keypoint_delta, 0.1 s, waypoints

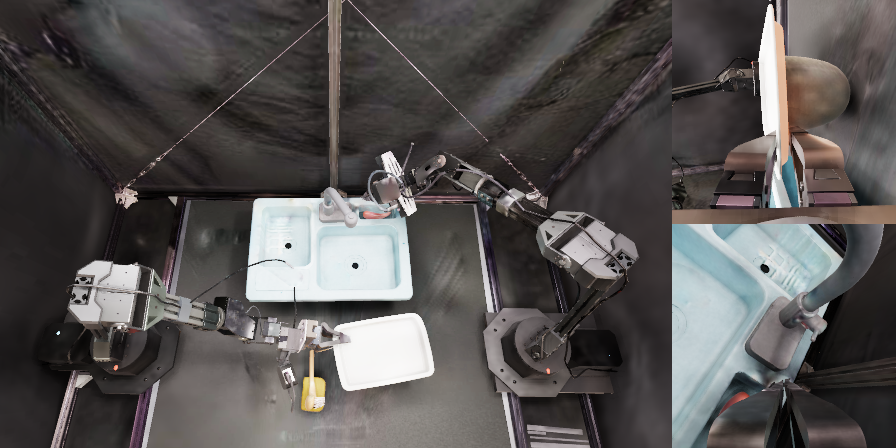R 84 875 505, -70 71 4, -43 -47 77, 0. L 37 950 180, 97 24 -5, -24 97 1, 4. Camera 1055, 1 90 44, 100 -1 0

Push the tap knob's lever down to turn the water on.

R494498505500499497497496494 L499481500502492503500501503
